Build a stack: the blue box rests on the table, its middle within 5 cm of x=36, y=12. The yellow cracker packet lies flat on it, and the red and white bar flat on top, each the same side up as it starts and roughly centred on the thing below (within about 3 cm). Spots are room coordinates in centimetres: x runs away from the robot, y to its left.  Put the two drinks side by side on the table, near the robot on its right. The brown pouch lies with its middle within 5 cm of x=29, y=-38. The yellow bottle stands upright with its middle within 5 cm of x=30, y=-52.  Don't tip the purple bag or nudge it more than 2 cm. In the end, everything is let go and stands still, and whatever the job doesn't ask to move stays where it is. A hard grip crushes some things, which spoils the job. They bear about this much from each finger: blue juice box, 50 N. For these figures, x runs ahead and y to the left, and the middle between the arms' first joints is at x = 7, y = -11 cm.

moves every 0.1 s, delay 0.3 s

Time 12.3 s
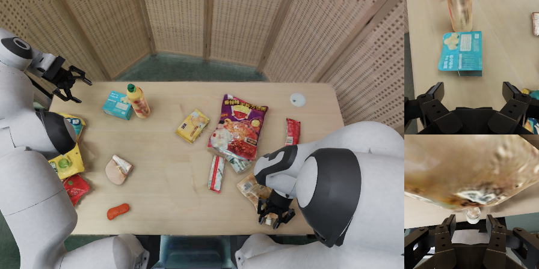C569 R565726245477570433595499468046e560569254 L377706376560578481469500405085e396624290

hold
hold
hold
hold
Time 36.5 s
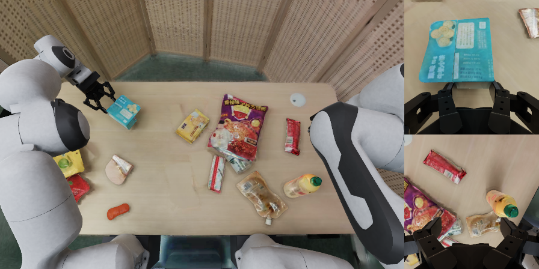C569 R588656302500600500536500407085e557567189 L405717362545579457433497425048e413609291

L546496437503542497490
L546498431503542497490
L545500425503542497490
L544501419503543496490
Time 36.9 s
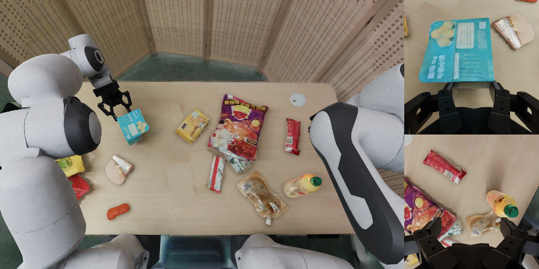C569 R588656302500600500536500407085e557567189 L420715349524578442409497458048e424599287

L542502414502544496490
L538502413502543496490
L535503414502541496490
L526507428502534496490
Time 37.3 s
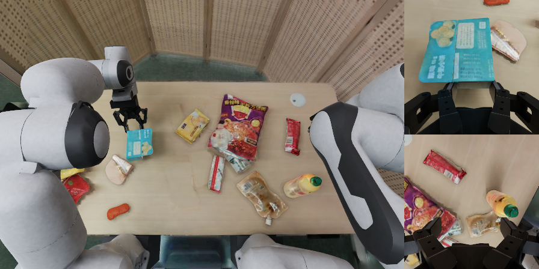C569 R588656302500600500536500407085e557567189 L434716331499577437400497498048e433589280

L518512442502527496490
L507518461502518496490
L500524476501511496490
L496524485501506496490
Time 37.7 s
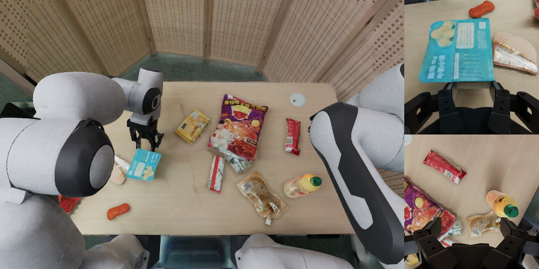C569 R588656302500600500536500407085e557567189 L445718312478577441405497532048e440581272

L496523490500504496490
L496518492500504496490
L496513492500504497490
L496508493500504497490
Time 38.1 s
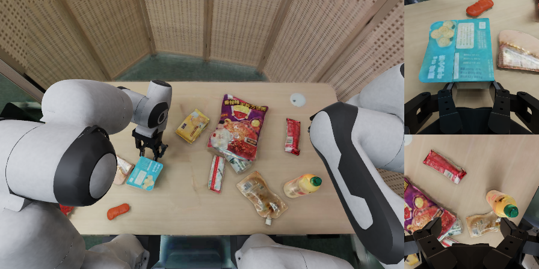C569 R588656302500600500536500407085e557567189 L446723308475578443407497537048e441581270

L497506493500504497490
L497505494500503497537
L497505494500503497537
L497504493500503497537
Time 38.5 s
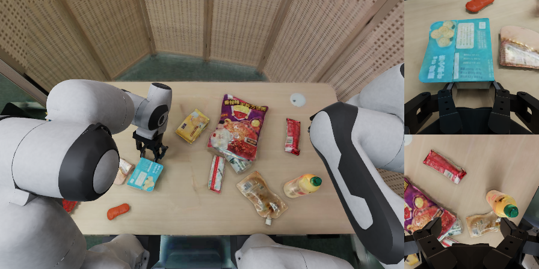C569 R588656302500600500536500407085e557567189 L445725308475578443407498538048e442582272

L497503493500502498528
L498501495500501499516
L499499497
L500498500
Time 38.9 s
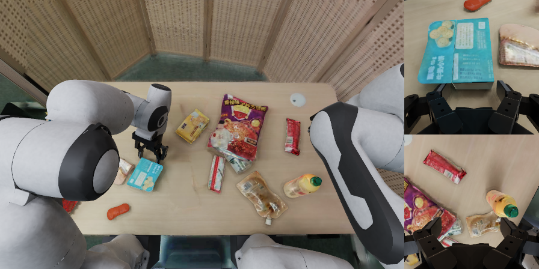C569 R588656302500600500536500407085e557567189 L445727307475579443408500540081e441582272

L501497501
L501497501
L501497501
L501497500
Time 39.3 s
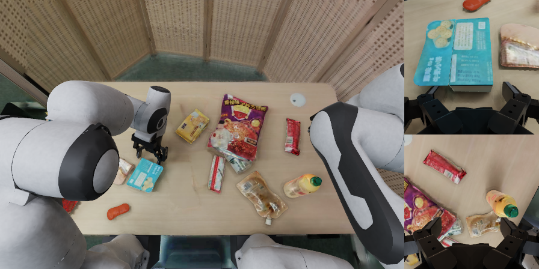C569 R588656302500600500536500407085e557567189 L444727306475579444409500541085e441581272

L500498500
hold
hold
hold
hold
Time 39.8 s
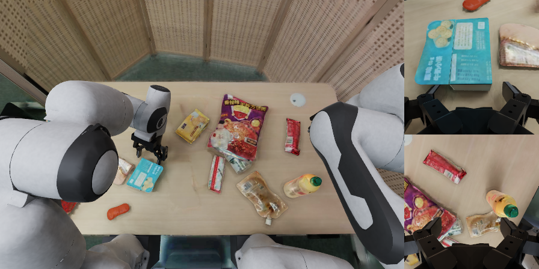C569 R588656302500600500536500407085e557567189 L445726306475579444409500541085e441581271

hold
L506495511
L511490522
L514470528
L516452530
L533451540505501495500
L548455549511502490500
L564471557516503485500
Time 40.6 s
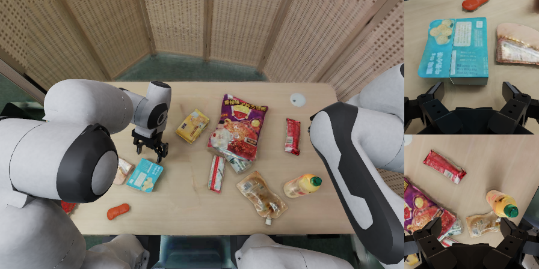C569 R588656302500600500536500407085e557567189 L446719313474579445409499541085e441580269

L573484560518503482500
L578496563519503480500
L578502565519503480500
L578506566519503479500
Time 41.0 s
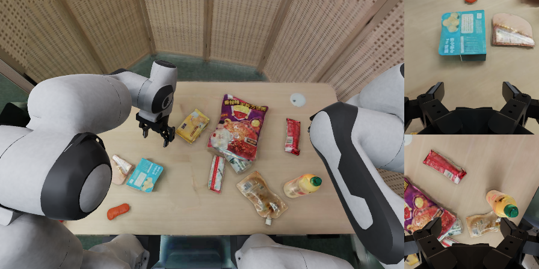C569 R588656302500600500536500407085e557567189 L459709327480589458411501545085e442577266

L578510568519503479500
L574524565516502481500
L570537561513502484500
L556544548507501488500
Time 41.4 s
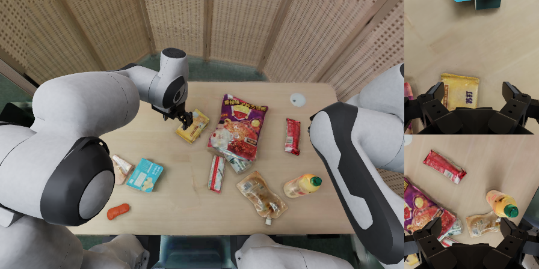C569 R588656302500600500536500407085e557567189 L481707348498599484414506551085e444579268

L545546538503500491500
L530535525500499494500
L521522518500499495500
L514511512499499496500
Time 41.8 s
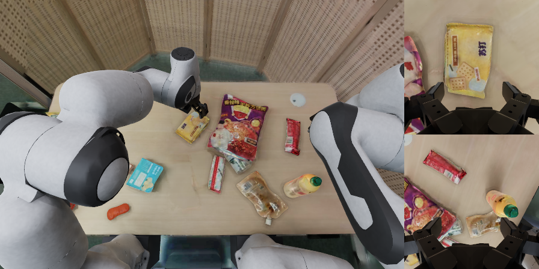C569 R588656302500600500536500407085e557567189 L494715359506600494416509554085e446585274

L512504509500499497500
L511503507499499497500
L510504506499499497500
L509505504499499497500
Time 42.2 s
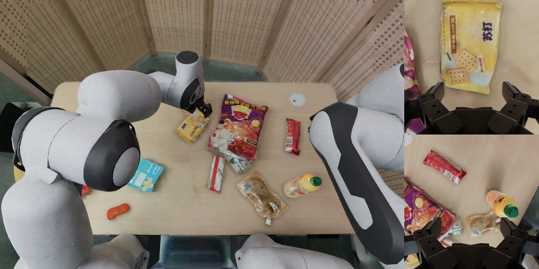C569 R588656302500600500536500407085e557567189 L496720362508600494417510554085e448590279

L508506502
L505505501
L503503501
hold
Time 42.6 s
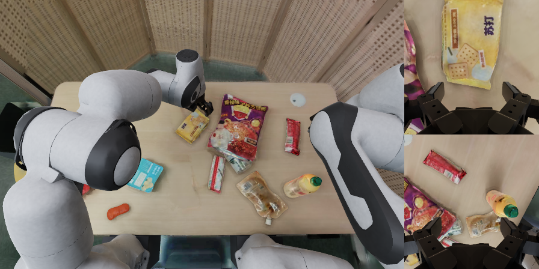C569 R588656302500600500536500407085e557567189 L498720363510599494416512554085e448591279

hold
L499498499
L499498499
L498498498
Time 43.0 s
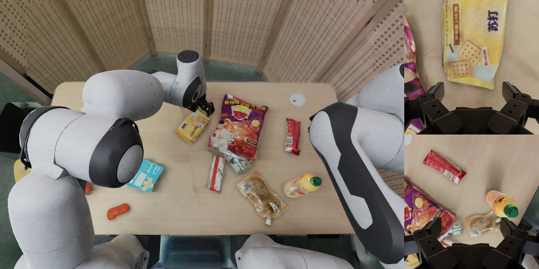C569 R588656302500600500536500407085e557567189 L499721364511599494416512553085e449592280

L498498498
L498498498
L498498498
L498498498
L498498498
L501506498
L503514497
L504519497
L504523498
L504526500
L503526502
L503521503
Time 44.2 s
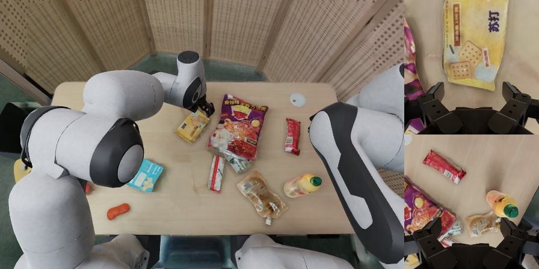C569 R588656302500600500536500407085e557567189 L500723363510599493417513554085e449593281

L503515503
L505510503
L506507503
L506506503
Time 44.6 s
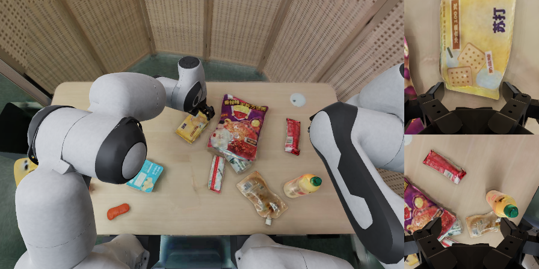C569 R588656302500600500536500407085e557567189 L500728362511599492416513553085e450595282

L506506503
L504507503503499504500
L503509504505499507500
L502510504507499509500e515505498
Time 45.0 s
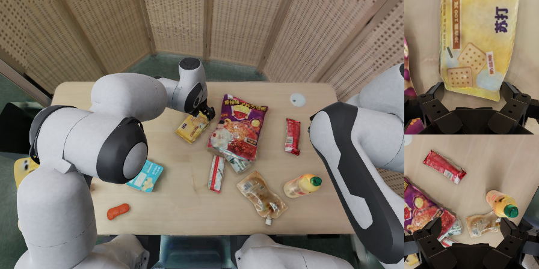C569 R588656302500600500536500407085e557567189 L501728361511599492417513554085e450596282

L501510505508499512500e518505497
L500509504507499510500
L499509504505498507500
L497508504504498505500
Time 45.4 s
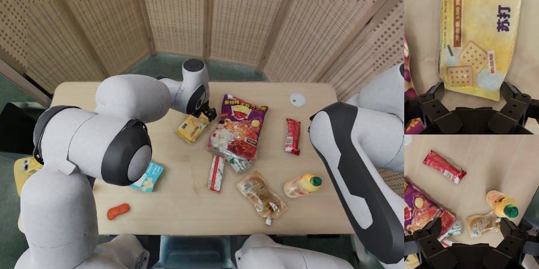C569 R588656302500600500536500407085e557567189 L502729361506600495417508555085e452596282

L495508505504498504500
L495507506504498503500
L495507505503498503500
L497507504503499503500
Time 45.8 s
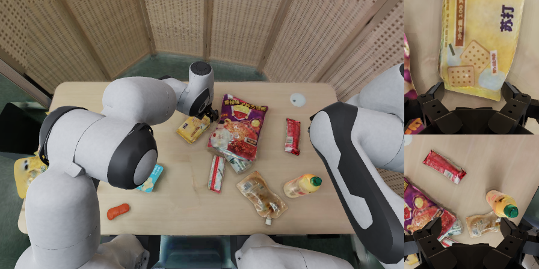C569 R588656302500600500536500407085e557567189 L503729361503600497417504555085e455596281

L498507502
L499506501
L499505500
L498504500
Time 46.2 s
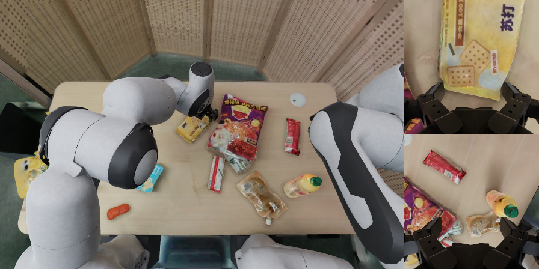C569 R588656302500600500536500407085e557567189 L502730362501600500416500554085e455596281

L498503500
L498502499
L498502499
L498502499
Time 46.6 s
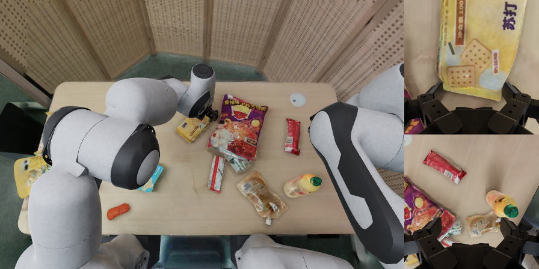C569 R588656302500600500536500407085e557567189 L502730362500600501416500554085e455596281

L498502499
L499502499
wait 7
L499501500499500500470
L499501500499500500470
L499501500499500500471
L499503499499500500474
L499503499499500500474
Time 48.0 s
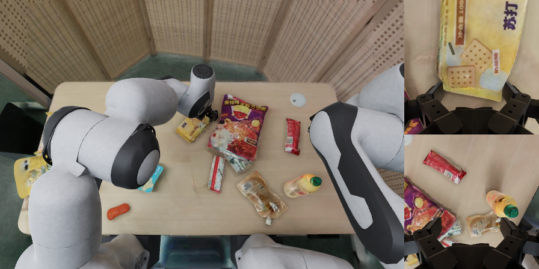C569 R588656302500600500536500407085e557567189 L502730362500600501416499554081e455596281

L499503499499500500474
L499503499
L499503499
L499503499
L499503499
L497490496
L495477493
L494468491
L493458489
L495459489
L498463490
L501471491
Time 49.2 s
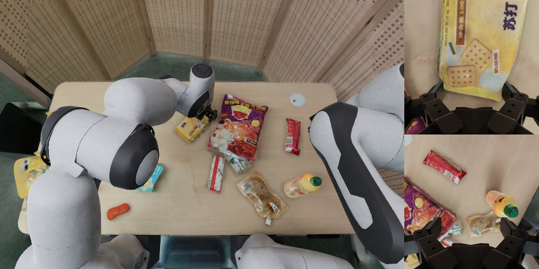C569 R588656302500600500536500407085e557567189 L500729362499600501416499554081e455595280

L502477491
L503481492
L503482494
L503486495
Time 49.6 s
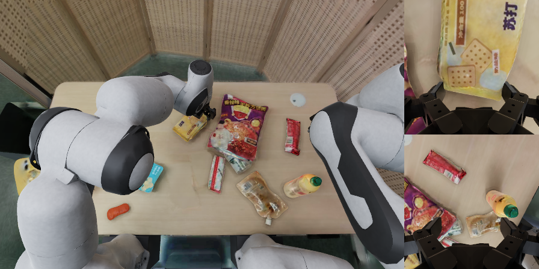C569 R588656302500600500536500407085e557567189 L499724361499600501416498554081e454591278

L502491497
L501497498
L501502500
L501504500
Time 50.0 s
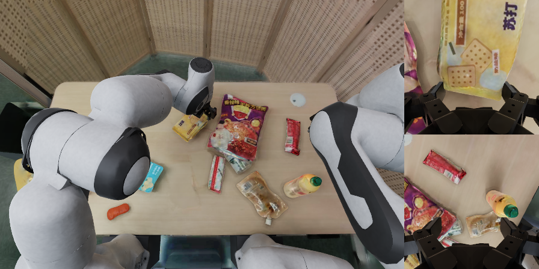C569 R588656302500600500536500407085e557567189 L500719360499600501416499554081e453589276

L502504501
L502503502
L502503503
L502503503
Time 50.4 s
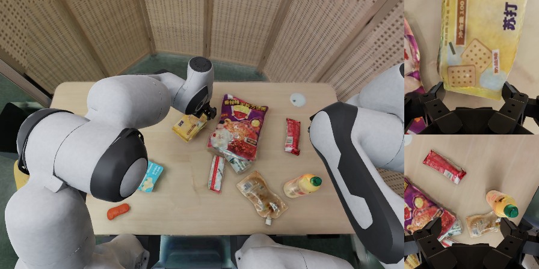C569 R588656302500600500536500407085e557567189 L499719359499600500416499554081e452588275

L502503503
L502503503
L502502504
L502501504
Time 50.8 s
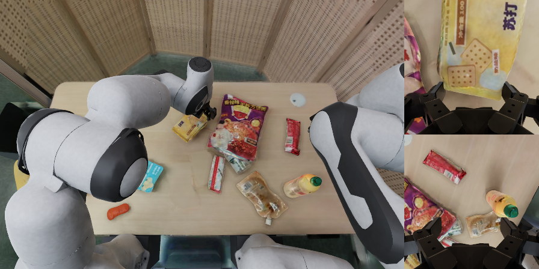C569 R588656302500600500536500407085e557567189 L500719359500600500416500554081e452588276

L502500504
L502500504
L501500503
hold
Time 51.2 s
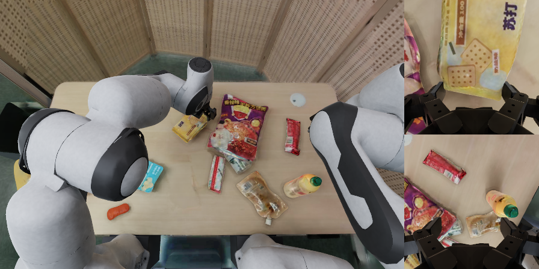C569 R588656302500600500536500407085e557567189 L500720359500600500416500554081e452589276

hold
hold
hold
hold
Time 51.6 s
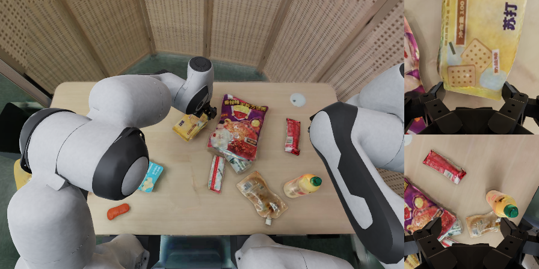C569 R588656302500600500536500407085e557567189 L500720360500600500416500554081e452588275

L489494489500498500490
L478489479500496500490
L462482464500494500490
L448474450500492501490
L438471440500491501490
L434470433501490501490
L432476430501490501490
L433483429501490501490
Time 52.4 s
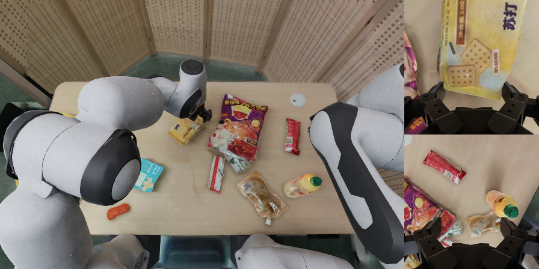C569 R588656302500600500536500407085e557567189 L491717353501600499413501549081e448583270

L434489429501490501490
L435492430501491501490
L436494431501491501490
L436494431501491500490
